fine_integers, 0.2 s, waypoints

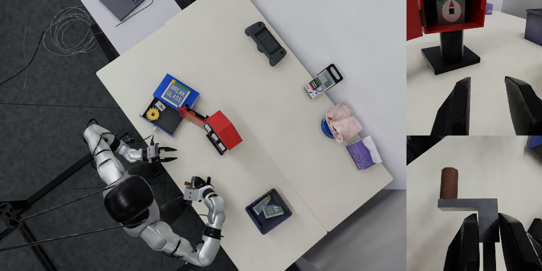R 222 -62 100, -6 68 -73, 61 60 51, 15. L 213 77 98, 82 -58 -6, -57 -82 9, 27. Camera 229 -99 1504, 9 12 -99, 80 -60 0
22232,-6212,9974,-8427,-25429,-9740,1479,21301,7673,9831,19310,-5202,17636,2657

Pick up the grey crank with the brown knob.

22828,-4921,10019,-6798,-26408,-9978,0,19978,4702,8900,19164,-5381,16087,2800
